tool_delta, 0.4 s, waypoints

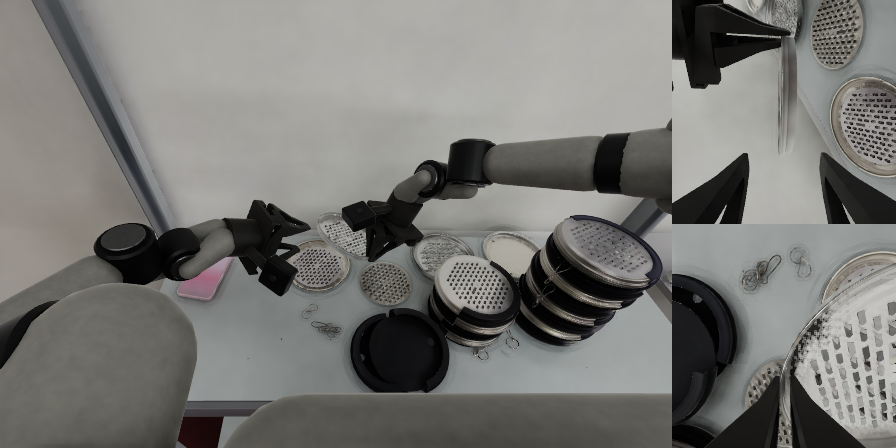R 80 485 401, -38 90 -21, -47 1 88, 6. L -55 424 387, 72 50 47, -40 86 -30, 45. Base. Camera 618, 2 71 71, 100 -2 0

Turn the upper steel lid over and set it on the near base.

R508494495505505480494 L500500500500500499500 B500500500
